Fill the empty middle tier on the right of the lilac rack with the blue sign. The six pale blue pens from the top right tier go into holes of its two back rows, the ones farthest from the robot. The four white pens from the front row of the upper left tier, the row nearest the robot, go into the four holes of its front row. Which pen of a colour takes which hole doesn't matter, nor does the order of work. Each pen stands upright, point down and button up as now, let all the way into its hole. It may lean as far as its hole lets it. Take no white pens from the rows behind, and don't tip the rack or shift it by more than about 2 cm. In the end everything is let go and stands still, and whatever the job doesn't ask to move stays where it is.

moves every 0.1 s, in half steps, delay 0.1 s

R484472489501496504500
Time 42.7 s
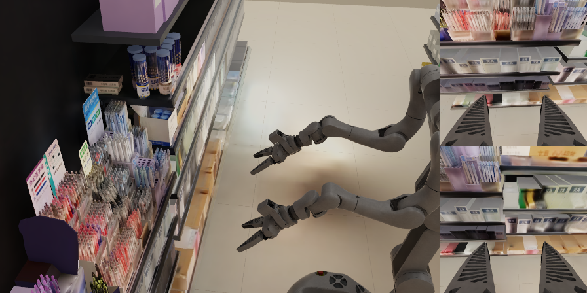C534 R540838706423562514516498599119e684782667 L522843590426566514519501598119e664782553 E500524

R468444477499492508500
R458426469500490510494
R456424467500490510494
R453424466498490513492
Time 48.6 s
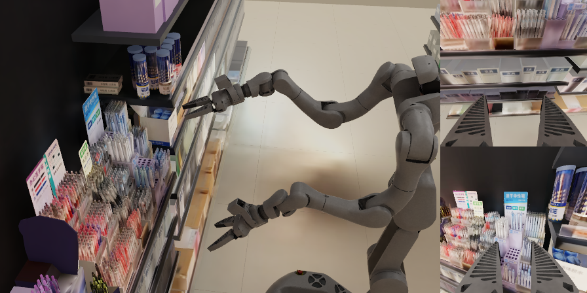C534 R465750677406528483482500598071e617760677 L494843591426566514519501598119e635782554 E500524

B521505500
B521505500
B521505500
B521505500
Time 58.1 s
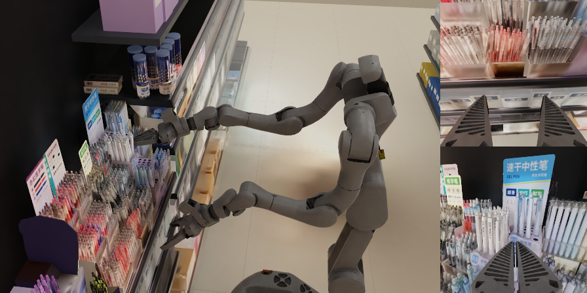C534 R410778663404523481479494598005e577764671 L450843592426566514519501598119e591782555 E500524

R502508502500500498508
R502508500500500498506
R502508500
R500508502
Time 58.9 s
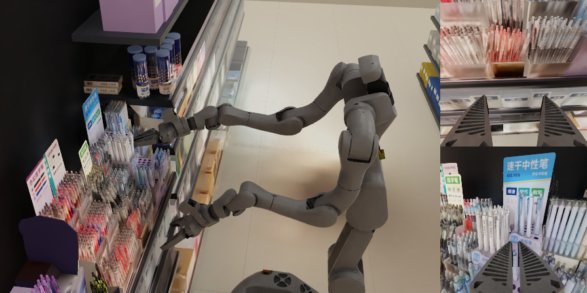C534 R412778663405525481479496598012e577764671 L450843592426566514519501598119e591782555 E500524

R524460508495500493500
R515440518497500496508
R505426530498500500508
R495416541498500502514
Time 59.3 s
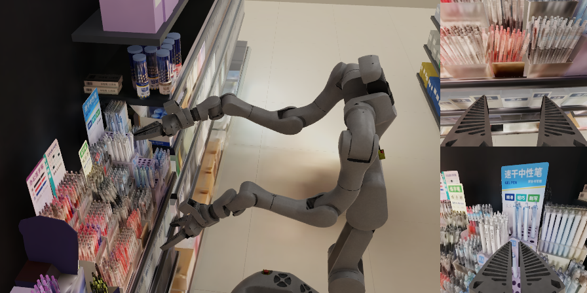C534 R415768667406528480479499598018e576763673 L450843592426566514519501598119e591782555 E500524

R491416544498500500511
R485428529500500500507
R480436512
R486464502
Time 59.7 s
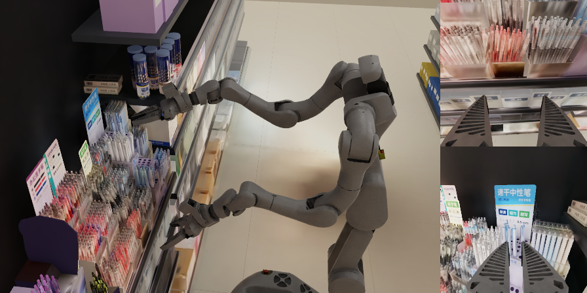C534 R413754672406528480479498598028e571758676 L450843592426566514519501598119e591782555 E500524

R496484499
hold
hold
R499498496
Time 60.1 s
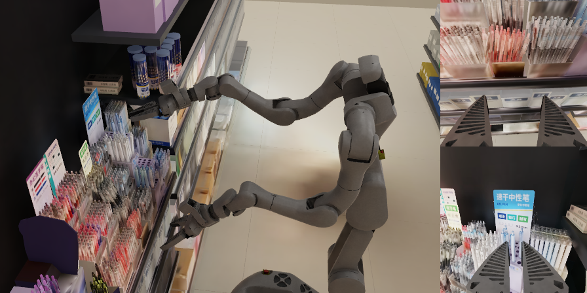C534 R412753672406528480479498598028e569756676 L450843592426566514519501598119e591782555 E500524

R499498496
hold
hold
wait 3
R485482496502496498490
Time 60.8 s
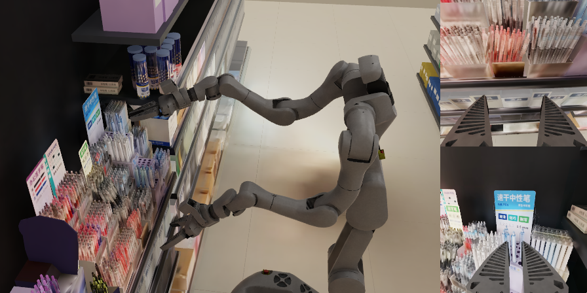C534 R412752672406528480479499598028e568754677 L450843592426566514519501598119e591782555 E500524

R472462493504490497490
R457466489506488497490
R452482490506490497500
R458488491504492499500
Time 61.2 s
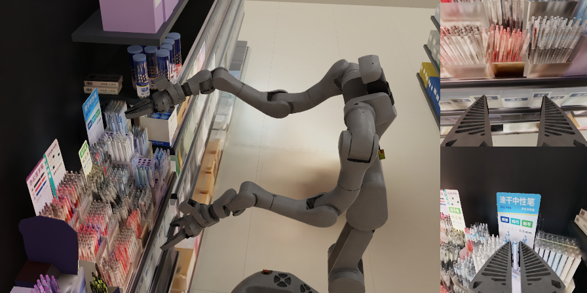C534 R405749670409532473471498596014e562747679 L450843592426566514519501598119e591782555 E500524

R466488492502494500500
R479494496
R489494496
R495498495502498502486
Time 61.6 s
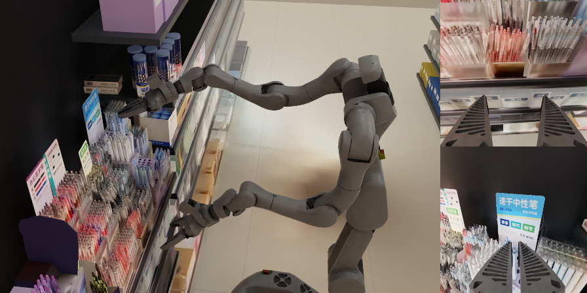C534 R401749669410532471469498595010e558740679 L450843592426566514519501598119e591782555 E500524

R497498494502498502486
hold
hold
hold
R500484500
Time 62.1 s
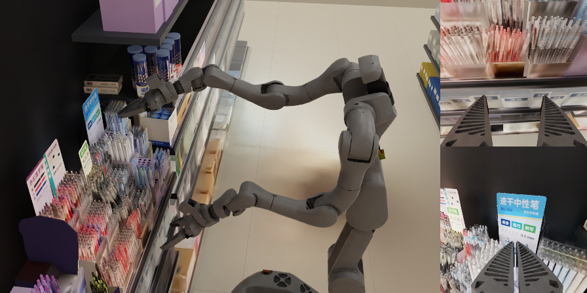C534 R401748668410532471468497595005e558739679 L450843592426566514519501598119e591782555 E500524

R500472500
R503456504498504502496
R503448506496506503496
R514450508495508505496
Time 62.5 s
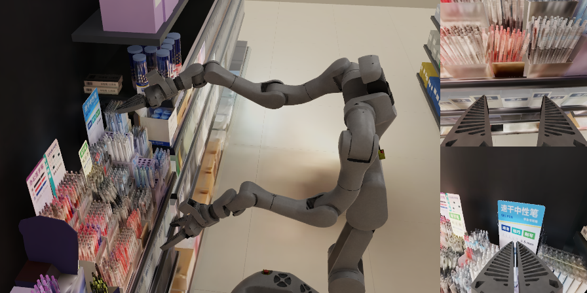C534 R401740668409530472470497595005e558739678 L450843592426566514519501598119e591782555 E500524

R524454508493510505496
R547484502494510503496
R564504497498510502496
R559542498498508502496
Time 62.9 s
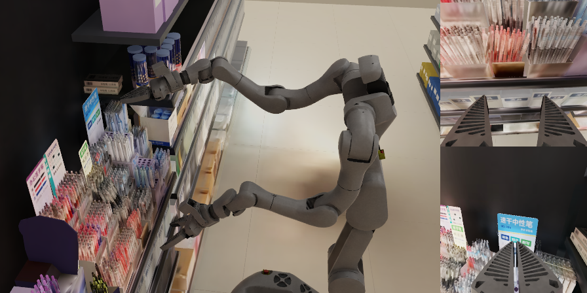C534 R409732668406525477476498597005e562746677 L450843592426566514519501598119e591782555 E500524

R545570502498506502496
R525594506500504502496
R512600508501504504496
R503604508501502504496
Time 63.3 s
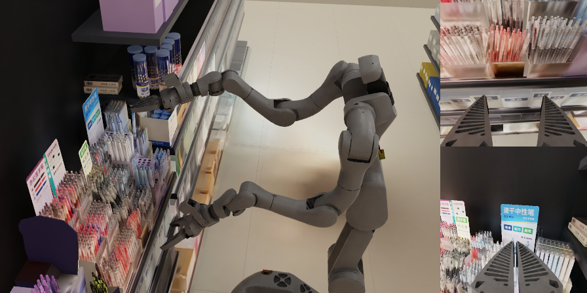C534 R415745668404521479478498598005e571758675 L450843592426566514519501598119e591782555 E500524

R501610504502502502496
R491598506
R485586505
R484560503
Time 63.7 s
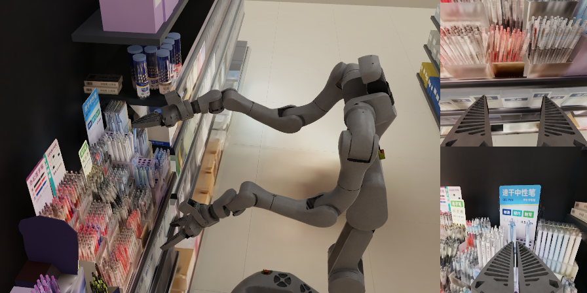C534 R413763668404520480479497598005e577764674 L450843592426566514519501598119e591782555 E500524

R488542502
R494522503
R496506503
hold
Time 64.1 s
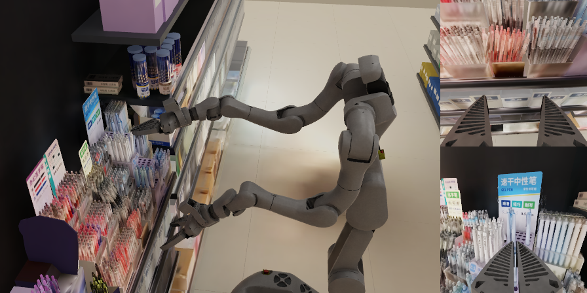C534 R412769668404521480479497598005e577764673 L450843592426566514519501598119e591782555 E500524

hold
hold
hold
hold
hold
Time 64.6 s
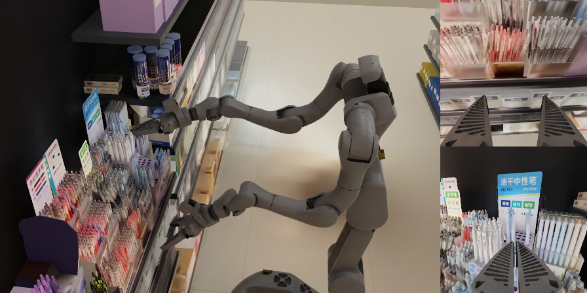C534 R411769668404521480479497598005e577764673 L450843592426566514519501598119e591782555 E500524

hold
R500510502
R500520502
R500532500
R500538500
R500538498502500498496
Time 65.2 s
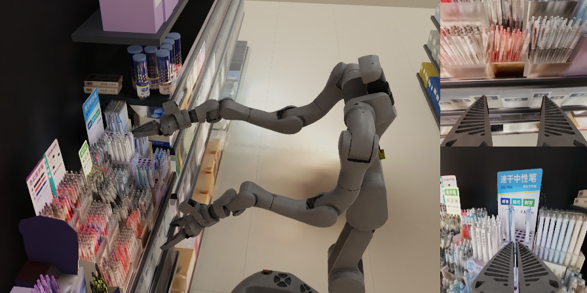C534 R411773669404521480479496598005e577764673 L450843592426566514519501598119e591782555 E500524

R499536496
R499532496504500497496
R499528496
R500516498
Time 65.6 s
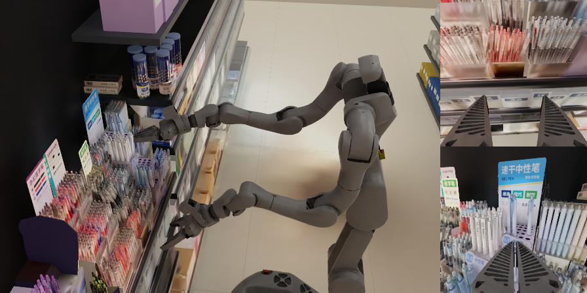C534 R411778668404522481479495598005e577764673 L450843592426566514519501598119e591782555 E500524

R500508500
R500504500500500498514
R500504500500500498507
R500504500500500498505
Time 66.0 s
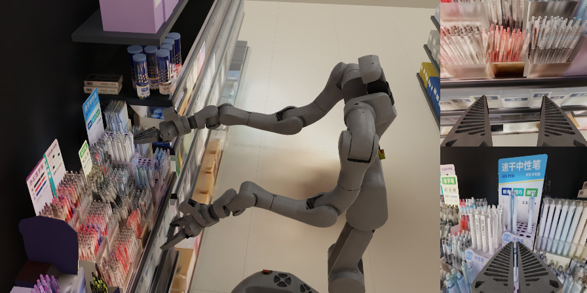C534 R410779668404522481479495598012e577764672 L450843592426566514519501598119e591782555 E500524

R502504500
R502504500
R500504500
R513498504497500494500
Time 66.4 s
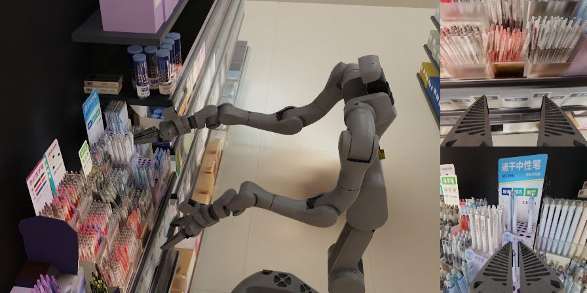C534 R411779668405523481479495598012e577764673 L450843592426566514519501598119e591782555 E500524

R525490506494500489500
R526458508495500493500
R521434506495500497500
R505410503498500498516
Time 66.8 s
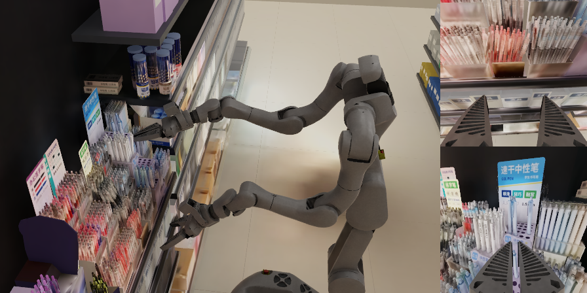C534 R415772668406527480479498598012e576763673 L450843592426566514519501598119e591782555 E500524

R490396502498500500516
R479400498498500502512
R475418494498500500505
R483454497
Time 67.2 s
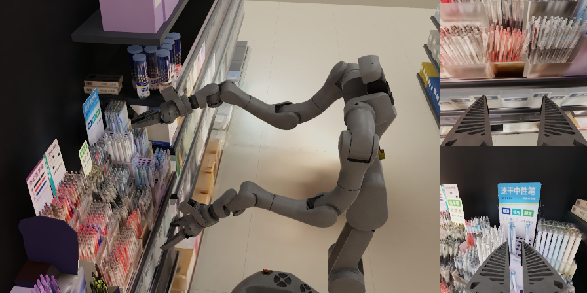C534 R412754668406528480479499598029e571758673 L450843592426566514519501598119e591782555 E500524

R494478501
R500496502
hold
R498496502
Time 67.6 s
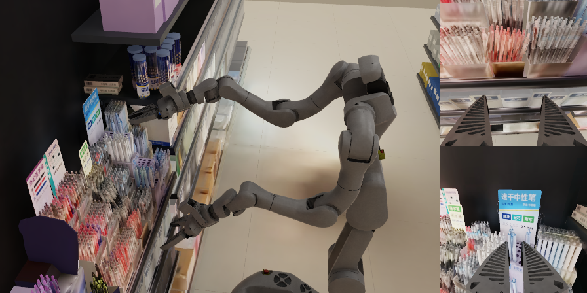C534 R412753667406528480479499598029e569756674 L450843592426566514519501598119e591782555 E500524

R498498502
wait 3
R492490501502490500495
R486480500504482499495
R478468502506478501489
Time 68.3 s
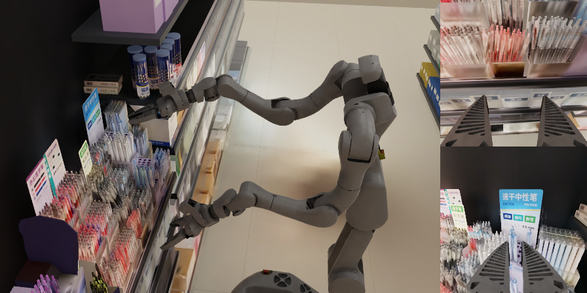C534 R410752667408529474473499596024e567753676 L450843592426566514519501598119e591782555 E500524

R475468496506478501492
R473476499506484501494
R473486495504488501500
R474492490502492500500
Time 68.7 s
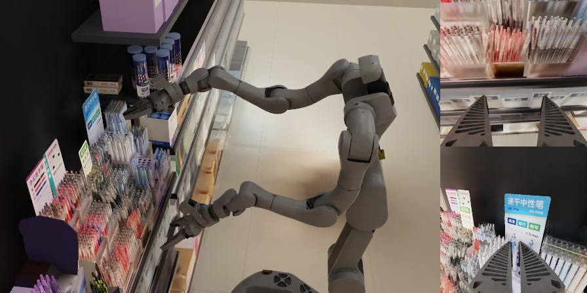C534 R405749666412530464461497592014e561744682 L450843592426566514519501598119e591782555 E500524

R476494490502494500500
R481494487
R486496488
R492500491
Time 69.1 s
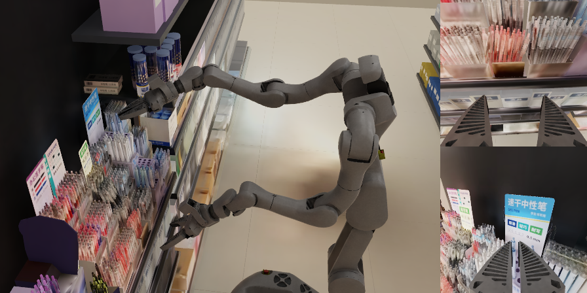C534 R402748665413530462459497591014e558739682 L450843592426566514519501598119e591782555 E500524

R497502492
R499502494
R499500494
hold
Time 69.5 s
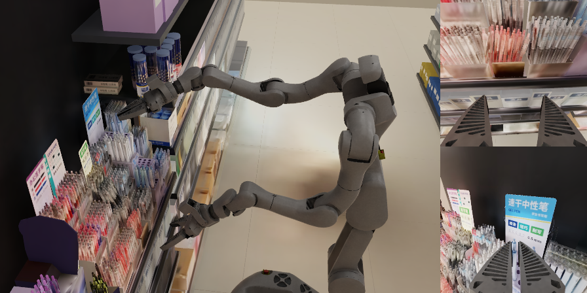C534 R401748665413530462459497591014e558738681 L450843592426566514519501598119e591782555 E500524

hold
hold
hold
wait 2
R500502500500500500486
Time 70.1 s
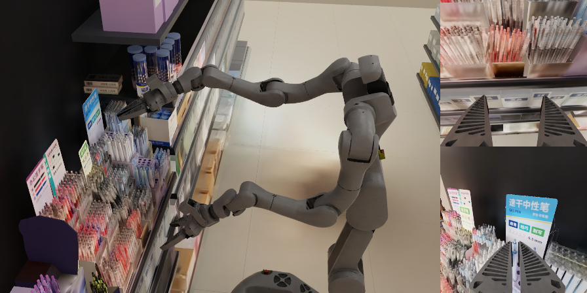C534 R401748664413530462459496591014e558738681 L450843592426566514519501598119e591782555 E500524

R500502498500500500486
R502486498
R502470500
R501454504498506500500
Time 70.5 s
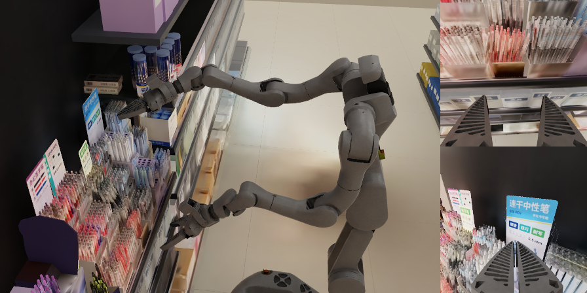C534 R401746664413530462459496591005e557738681 L450843592426566514519501598119e591782555 E500524

R501446508496510501496
R508448513492516503496
R517456517492520503496
R542486521494516501496
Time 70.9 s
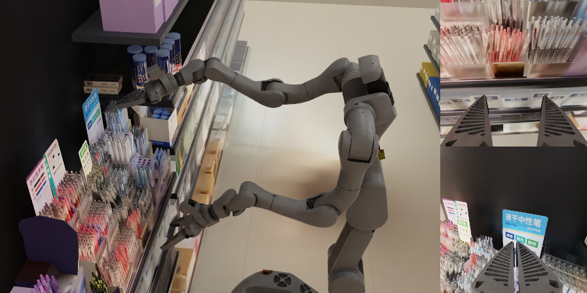C534 R402734666408526470469497595005e559740679 L450843592426566514519501598119e591782555 E500524

R560502528496514501496
R563530536498514500496
R561550538500514502496
R539582526500508502496
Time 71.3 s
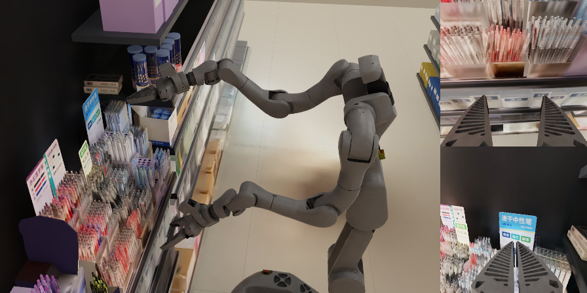C534 R414735671405523478477497597005e566752678 L450843592426566514519501598119e591782555 E500524

R517606513500504502496
R504610511501502504496
R501614508501502504496
R493606505
